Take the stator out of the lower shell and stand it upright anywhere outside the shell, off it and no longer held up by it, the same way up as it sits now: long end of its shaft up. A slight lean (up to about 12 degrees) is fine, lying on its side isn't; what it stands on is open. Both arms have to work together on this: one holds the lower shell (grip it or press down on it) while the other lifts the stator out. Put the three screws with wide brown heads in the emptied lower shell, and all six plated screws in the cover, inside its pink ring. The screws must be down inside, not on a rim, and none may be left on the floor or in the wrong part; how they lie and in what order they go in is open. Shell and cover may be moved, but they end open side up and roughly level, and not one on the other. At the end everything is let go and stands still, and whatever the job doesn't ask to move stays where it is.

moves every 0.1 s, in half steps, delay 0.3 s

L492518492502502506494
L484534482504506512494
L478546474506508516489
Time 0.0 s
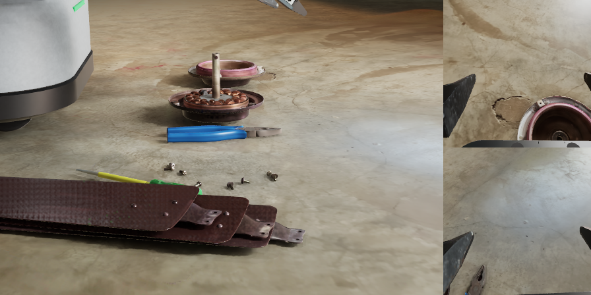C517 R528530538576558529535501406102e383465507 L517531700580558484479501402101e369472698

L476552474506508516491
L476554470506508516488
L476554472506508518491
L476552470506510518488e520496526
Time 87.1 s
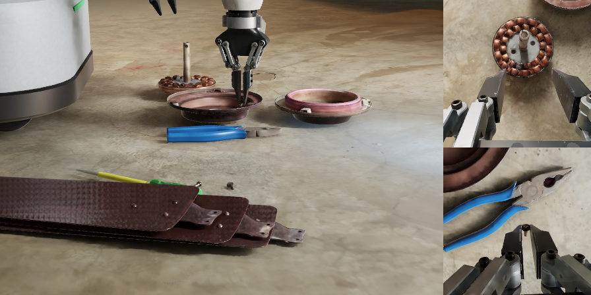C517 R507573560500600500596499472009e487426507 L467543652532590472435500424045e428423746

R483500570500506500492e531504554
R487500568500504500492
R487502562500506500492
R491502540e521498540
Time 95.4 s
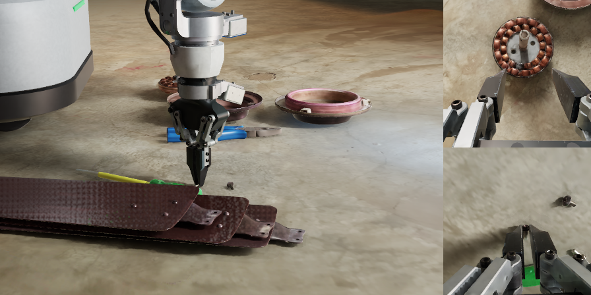C517 R489590497500600500576500435008e476423495 L467543652532590472435500424045e428423746

R500500500500500500494
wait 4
R504476506500498500494
R506452512500494500494
R517442536500492498494
R523444556500490500494
R527454568500490500494
R529464562500490500494e506476502
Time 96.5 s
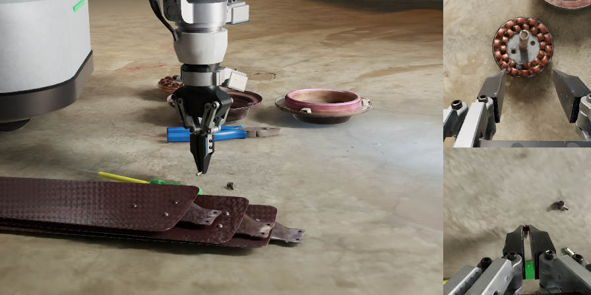C517 R491584499500600500578500437007e476419494 L467543652532590472435500424045e428423746

R525474562502490502494e506488504
R531480564502492500494
R531488564500490500494
R531494568500490500494
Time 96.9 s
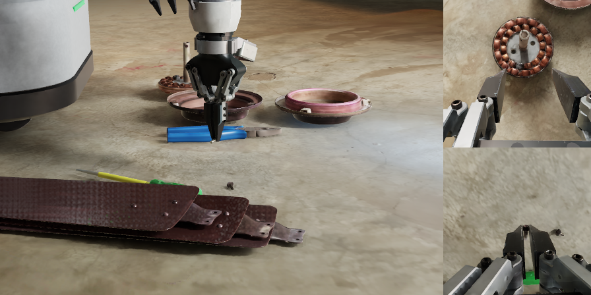C517 R496575511500600499582500443007e479412494 L467543652532590472435500424045e428423746

R533498565500492500494
R533500565500492498494
R531500560500490498494
R529500560500490500494
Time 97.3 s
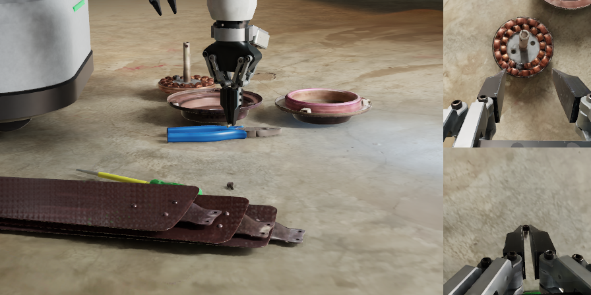C517 R503573524500600500585500448007e483412499 L467543652532590472435500424045e428423746

R531500560500492502494
R531500562500492500494
R531502560498492500494
R531502560498492500494
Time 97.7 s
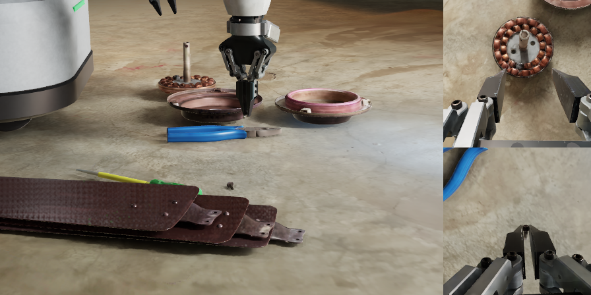C517 R509573537500600500589500454007e489414507 L467543652532590472435500424045e428423746

R533500563500490500494
R533500561500490500494
R533502561500492500494
R531502560500492500494
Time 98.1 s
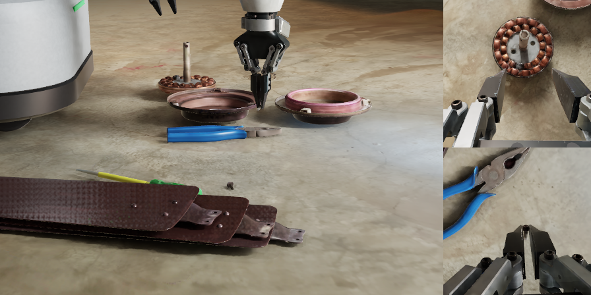C517 R516573551500600500591500459007e495416516 L467543652532590472435500424045e428423746

R531500558500492500494e525500564
R533500561498492500494e525498568
R539498557498490498494
R537500557500492498494
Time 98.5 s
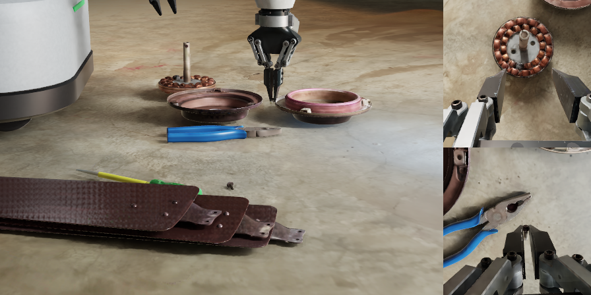C517 R522573564500600501594500465007e499418525 L467543652532590472435500424045e428423746

R533502559498492500494
R533502561498492500494
R537500561500492498494
R537500557500492498494
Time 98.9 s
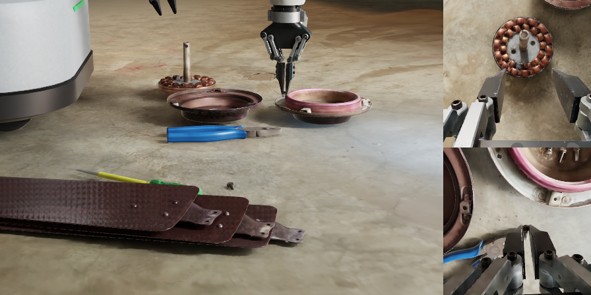C517 R528573577500600500596500471007e503419538 L467543652532590472435500424045e428423746

R535502559498490500494
R535504557498492500494
R526502532
R518518516500498498494
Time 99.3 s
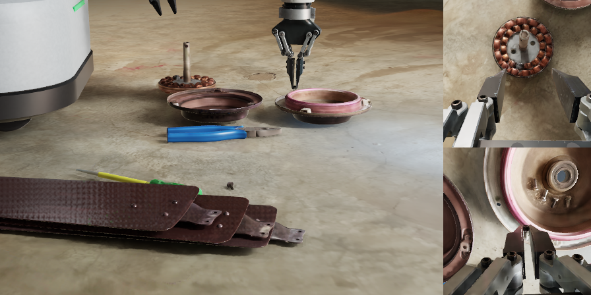C517 R534573590500600500597500477007e504421548 L467543652532590472435500424045e428423746

R514530514
R508534518
R510522508
R508518498
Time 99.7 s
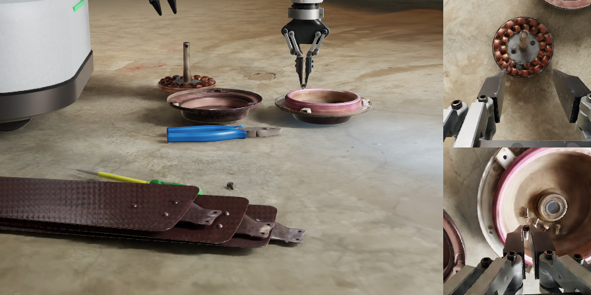C517 R539575597500600500598500480007e504425556 L467543652532590472435500424045e428423746

R504520496
R500520496e490528496
R500518496e490526492
R500516498
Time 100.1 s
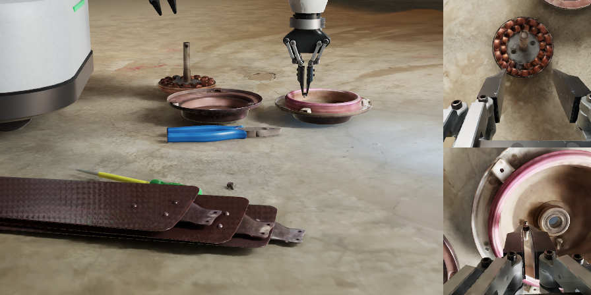C517 R540579600500600500598500480007e502431560 L467543652532590472435500424045e428423746

R500516496
R500516498
R500510498
R502504496
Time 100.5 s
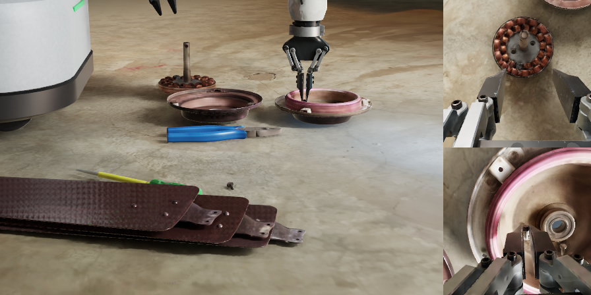C517 R540583600500600500598500480007e501435560 L467543652532590472435500424045e428423746

R502500496
hold
hold
hold
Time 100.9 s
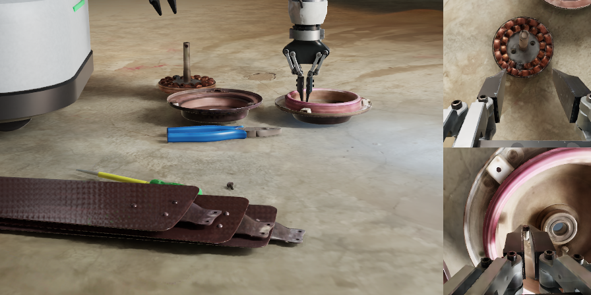C517 R540584600500600500598500480007e500437561 L467543652532590472435500424045e428423746

R500500498498498500514
R500498498498498500511
R500474500500496500508
R500448498500494500500
R496438480500492500500
R487440466500490500500e515440438
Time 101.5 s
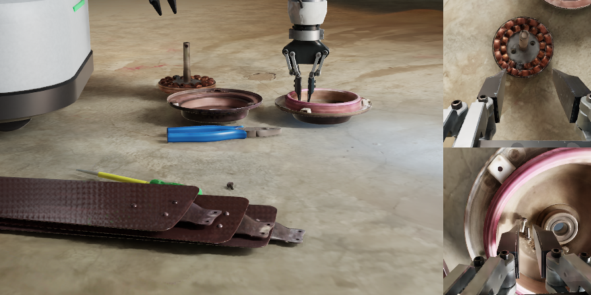C517 R540584600500600500598500482016e500435560 L467543652532590472435500424045e428423746

R475466448500490500500e507460434
R469488444502492502500
R467500437500490502506
R471502432498490500506
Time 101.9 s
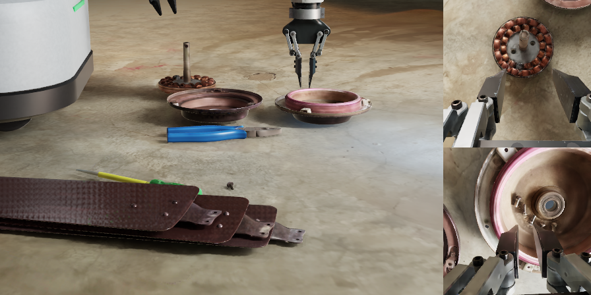C517 R539573594501600500599499487016e503425552 L467543652532590472435500424045e428423746

R473502432500492500506
R471504432500492502500
R473504432500492500500
R475504434500492500500
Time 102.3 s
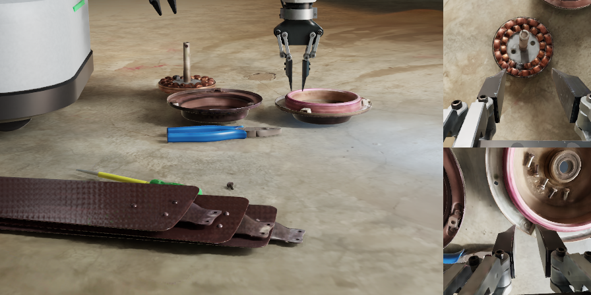C517 R533572581501600500600499494021e503420542 L467543652532590472435500424045e428423746

R471506432498492502500
R473506432498492500500
R475506434500492500500e485496452
R473508432500492500500e483498450
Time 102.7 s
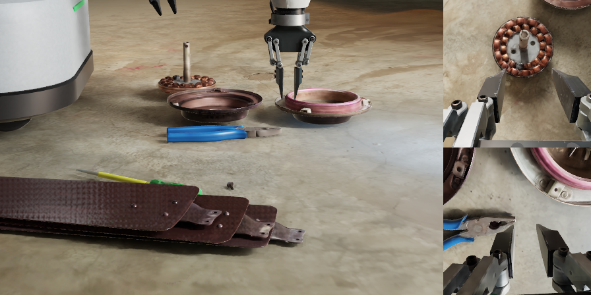C517 R528574568500600500600500500023e502418533 L467543652532590472435500424045e428423746

R471508434500492500500
R469508436500492502500
R471508432500492502500
R477506430500492500500
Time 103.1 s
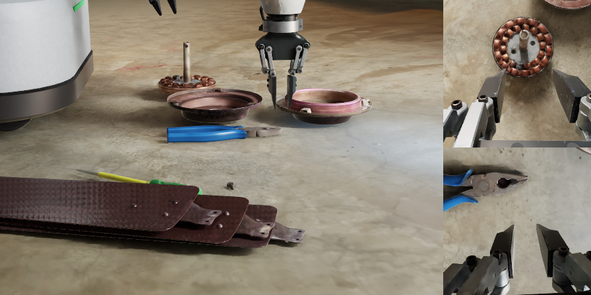C517 R524575554501600500600499506023e499416524 L467543652532590472435500424045e428423746

R475506430500492500500
R475506432498492500500e477500458
R475508432498492500500e475502458
R471508436500494500500
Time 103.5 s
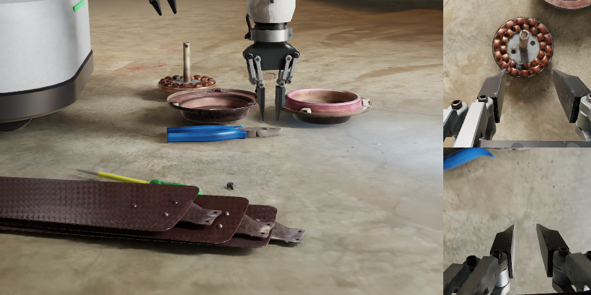C517 R518577541500600500599500513023e496415518 L467543652532590472435500424045e428423746

R471508434500494500500
R471508430500492502500
R473508430500492502500
R477508428498492500500
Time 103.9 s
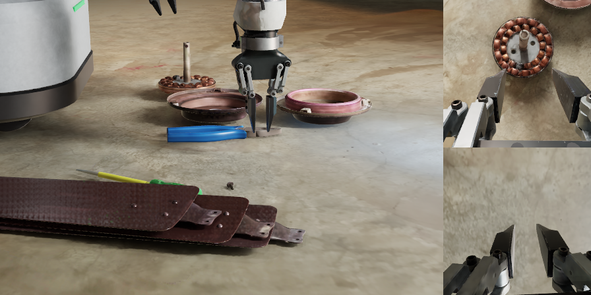C517 R513578527501600500598499519023e492415510 L467543652532590472435500424045e428423746

R475510428498492500500
R475508432500494500500e472506468
R485506454e478506474
R489510464498498500500
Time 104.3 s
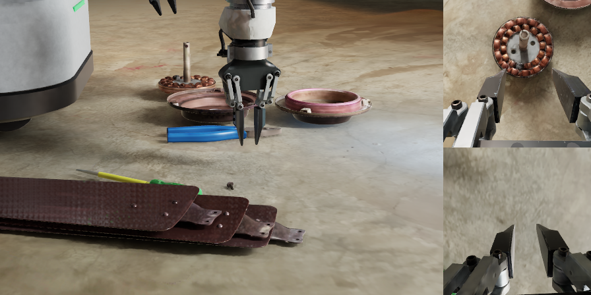C517 R508579514500600500597500525023e488415506 L467543652532590472435500424045e428423746

R490512470500494500500
R489512462
R489510466498498500500
R492512476498496500500
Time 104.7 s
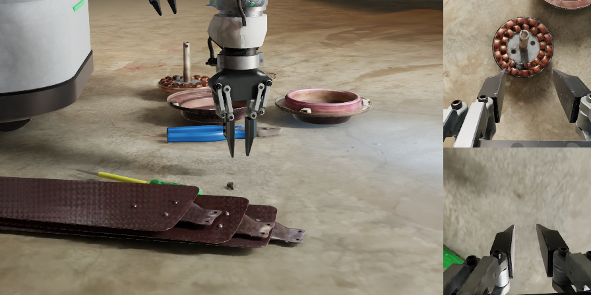C517 R504581505500600500596500529023e485417502 L467543652532590472435500424045e428423746

R494512482
R494512484
R496510486500498498500
R498510488
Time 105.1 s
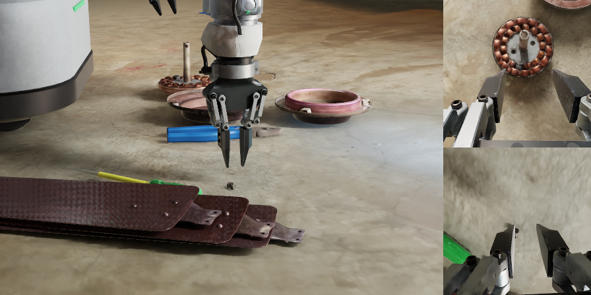C517 R502583500500600500595500531023e484419501 L467543652532590472435500424045e428423746

R496510486500498500500
R496510486
R498506490
R500502496
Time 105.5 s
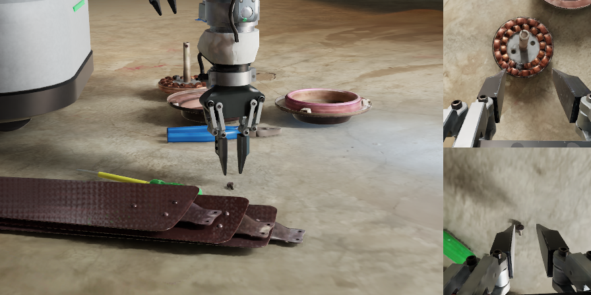C517 R502585497501600500595499532023e483421501 L467543652532590472435500424045e428423746

hold
hold
R502506500
R500512500
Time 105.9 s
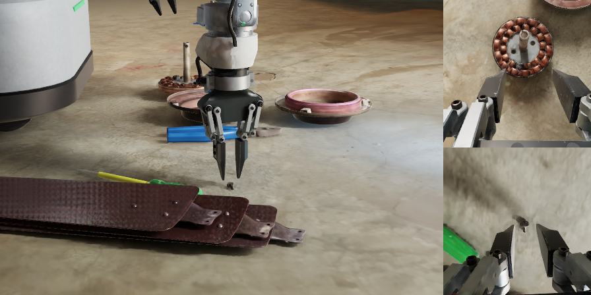C517 R501586496501600500595499532023e483422501 L467543652532590472435500424045e428423746

R500512500
R502510500500500500495
R502510500500500500495
R502508502500500500494
R502504502
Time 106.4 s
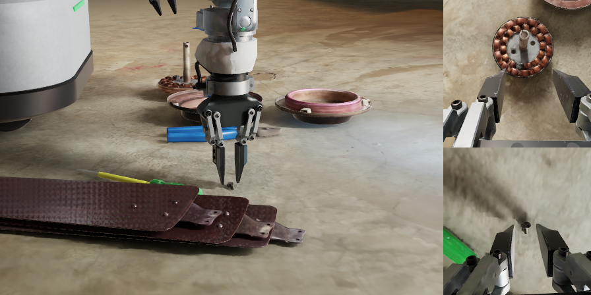C517 R501588495501600499595500533023e483424502 L467543652532590472435500424045e428423746

R502500502500500500495
hold
R500500502500500500484
R500500502500500500485
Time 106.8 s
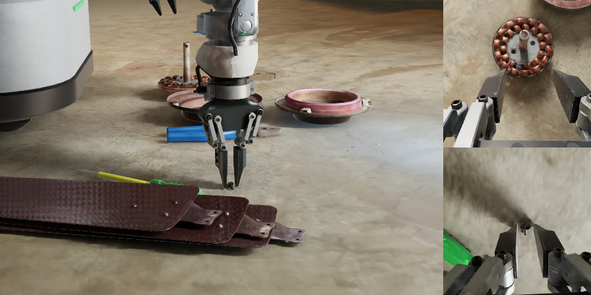C517 R501589495500600499594500533017e483425502 L467543652532590472435500424045e428423746

R500500502500500500492
R500500502500500500492
R500500500500500500492
hold
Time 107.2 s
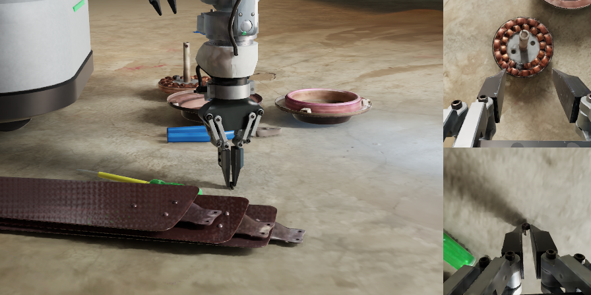C517 R501589496500600499594500533009e483424502 L467543652532590472435500424045e428423746

R500476508500504500492
R498452514500508500492
R493442540502512500492
R485444564502512500492
R483454578502512502492
R483464572502510502492
R485474570502510500492e488486486
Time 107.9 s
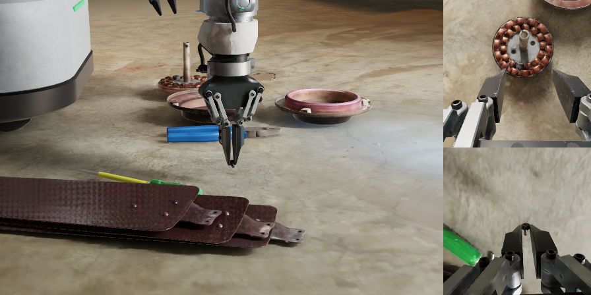C517 R501581501501600499596499527009e483416499 L467543652532590472435500424045e428423746

R487482572502510500492e488496488
R487490578502510500492
R487496578502510500492
R485500578502510502492
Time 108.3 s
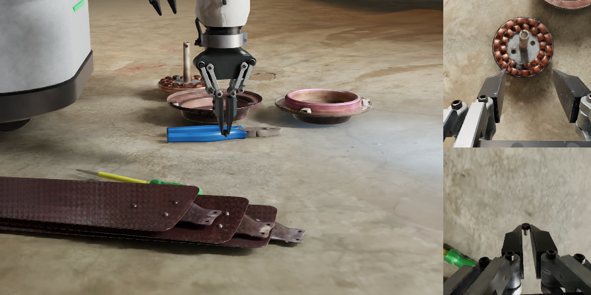C517 R499574515501600499598499519009e483411498 L467543652532590472435500424045e428423746

R485500576500510502492
R487500576500508500492
R485502578502508500492e506524510
R485502574502510500492e506526512
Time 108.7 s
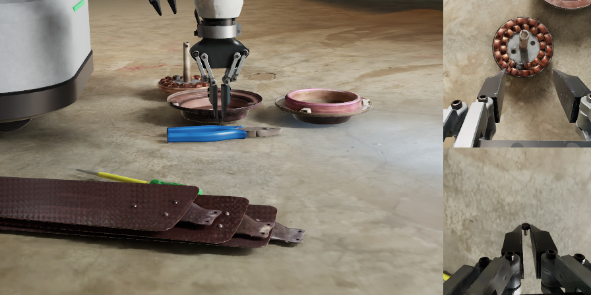C517 R497573529500600499599500511009e484412500 L467543652532590472435500424045e428423746

R487500576502510500492
R489500576500510500492
R487502576500510500492
R487502574502508500492
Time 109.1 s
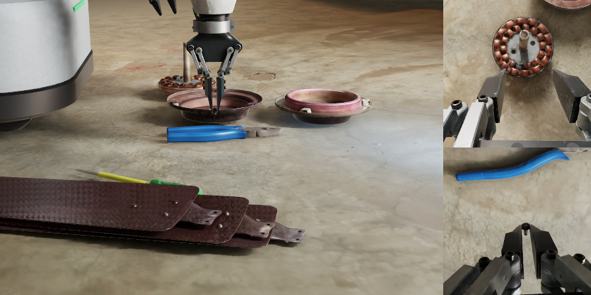C517 R495573544501600499600499503009e486417503 L467543652532590472435500424045e428423746

R487500574502508502492e525518542
R487500572500510500492e529514548
R491500572500508498492
R489502570500508500492
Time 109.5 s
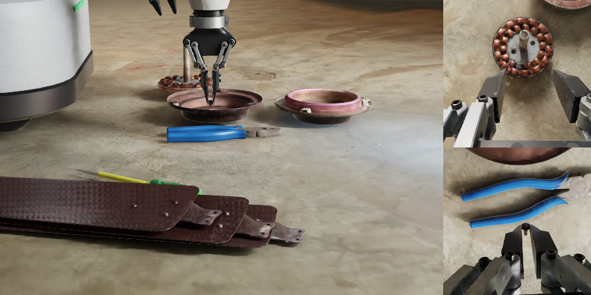C517 R492573559500600500600500496009e489422508 L467543652532590472435500424045e428423746

R487502574500510502492
R491502574502510500492e523516554
R493502568502510500492e525510560
R499502536
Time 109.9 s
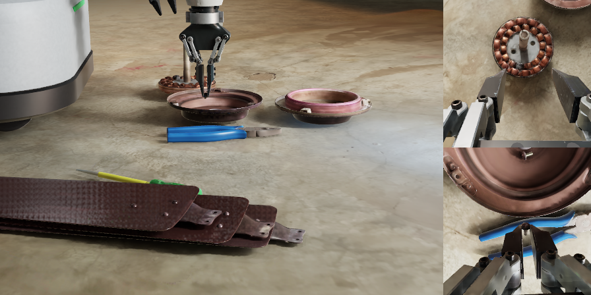C517 R490573574500600499599500488009e493426517 L467543652532590472435500424045e428423746

R502516524498502498492
R498530522498504498492e515512550
R494530528e519508558
R504520510
